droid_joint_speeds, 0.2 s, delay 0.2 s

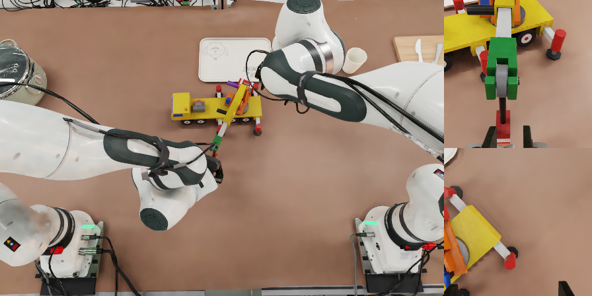R joints 126 19 -86 -123 24 122 66, 386 -150 228, -1 1 -100, -63 -78 0, 85. L joints -38 7 -36 -146 103 146 -143, 205 50 117, 61 -35 -71, -43 -90 8, 27. Camera -86 10 1033, 35 1 -94, -1 -100 -1

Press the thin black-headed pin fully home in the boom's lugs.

[-0.58, 0.51, 0.67, 0.63, 0.43, -0.22, -0.18, 0.04, -0.01, -0.03, 0.01, -0.01, 0.00, 0.02, -0.01, 0.71]
